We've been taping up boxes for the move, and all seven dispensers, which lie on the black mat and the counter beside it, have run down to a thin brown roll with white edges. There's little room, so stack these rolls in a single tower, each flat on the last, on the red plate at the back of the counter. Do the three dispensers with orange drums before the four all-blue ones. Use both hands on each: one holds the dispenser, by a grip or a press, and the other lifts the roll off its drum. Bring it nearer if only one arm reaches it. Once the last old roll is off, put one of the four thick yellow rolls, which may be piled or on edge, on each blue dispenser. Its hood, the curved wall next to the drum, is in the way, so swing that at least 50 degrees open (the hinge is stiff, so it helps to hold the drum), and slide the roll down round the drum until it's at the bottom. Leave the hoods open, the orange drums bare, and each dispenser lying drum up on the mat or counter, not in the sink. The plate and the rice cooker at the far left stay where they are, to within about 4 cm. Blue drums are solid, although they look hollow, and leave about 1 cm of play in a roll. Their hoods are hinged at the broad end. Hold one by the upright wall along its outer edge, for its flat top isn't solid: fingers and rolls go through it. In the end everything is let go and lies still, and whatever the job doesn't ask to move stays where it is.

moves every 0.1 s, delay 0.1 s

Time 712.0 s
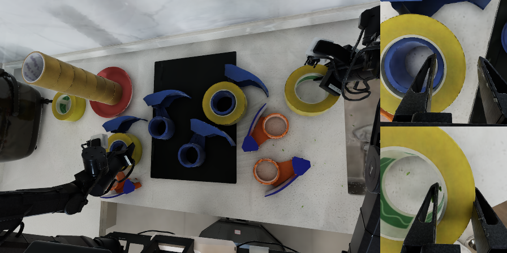C569 R530663303462590523553501585031 L384660256490581557598499519042

R447435478502503500490 L493472491
R439445471501503500490 L483474504
R432456467501502501490 L465481522
R431461467502502502490 L454486533
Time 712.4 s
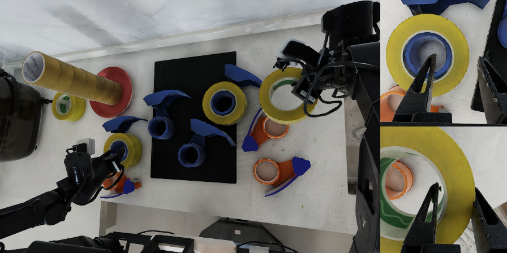C569 R512645294467591524559500581031 L380650255492582557599499516042

R430467467502502502490 L443491540499496501500
R429471467502502502490 L441495540499496501500
R428479466502501504490 L438501537499497500500
R428485465502501505490 L437505534498497500500
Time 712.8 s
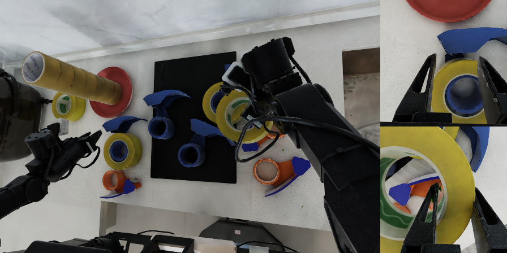C569 R488637282470591527565498576031 L359646269492581558599499516042

R430493464502501504490 L435511531498496500505
R429499464502501504490 L436514530499497500505
R431511464501500504490 L438519531
R433522464500500504490 L442522534500498500500
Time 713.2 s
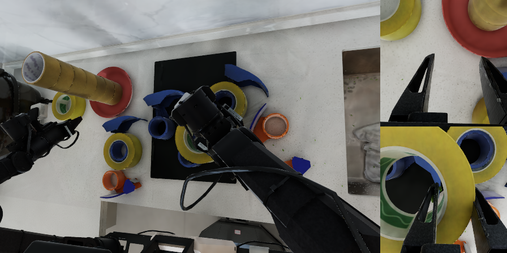C569 R463636269469589533569497573031 L335649281490581557598499517046

R451534471 L454525534
R466542479499499502490 L464528531
R486536489 L480524522
R495527495 L490519514
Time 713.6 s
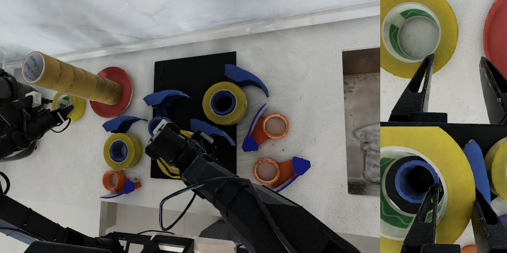C569 R447648260466588534569498573031 L318658294489581558598500519047

R497510498 L498510505
R497501500 L500505501
R498496500 L501503499
R498496500 L501503499
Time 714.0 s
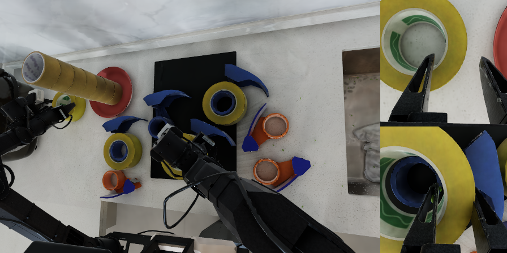C569 R446654259467588534569498573031 L316661296489581558598500519047

R498496500 L501502499
R497496501 L501502499
R498495501 L502502499
R498496501 L501502499
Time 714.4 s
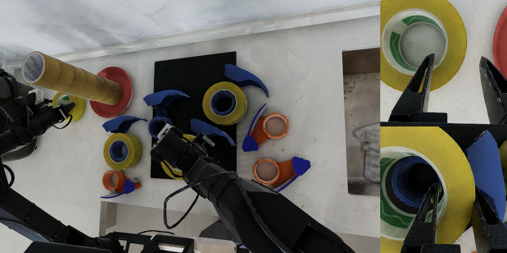C569 R446654258467588533568499573031 L316661296489581558598500519047

R499497501 L500502499
R500498501
hold
hold
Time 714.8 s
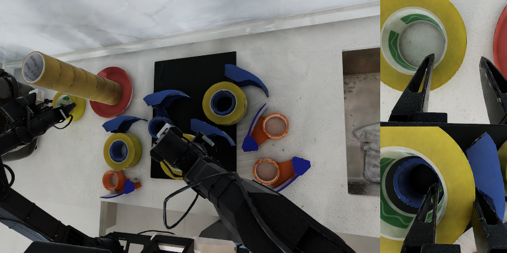C569 R446653259466588533569499573031 L316661296490581557598499519047

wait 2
R501503500
R502505500
R503506499
R502508498
